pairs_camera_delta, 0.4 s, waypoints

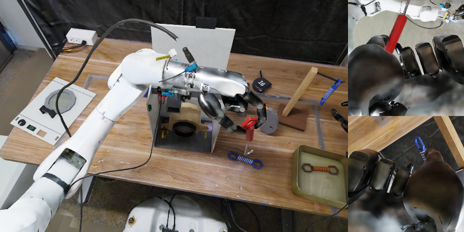R 568 -26 848, -43 -57 70, -89 42 -19, 35, tips 2 -135 244, 3 -178 244, 13 -140 144, 30 -147 140, 45 -146 123. L 160 28 524, 47 88 6, 88 -47 -4, 16, tips -37 146 236, -38 171 235, -17 145 148, 0 152 138, 18 158 127. Camera 887, 0 -54 -84

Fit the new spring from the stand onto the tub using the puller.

R: position x=-2 y=-26 z=-8 rotation rx=+4.6 ry=-2.3 rz=+7.2 grip=+3 thumb thumb_x=+0 thumb_y=-1 thumb_z=+0 | L: position x=+0 y=+0 z=+0 rotation rx=-0.2 ry=+0.1 rz=-0.1 grip=-16 thumb thumb_x=+0 thumb_y=+0 thumb_z=+0 index index_x=+0 index_y=+0 index_z=+0
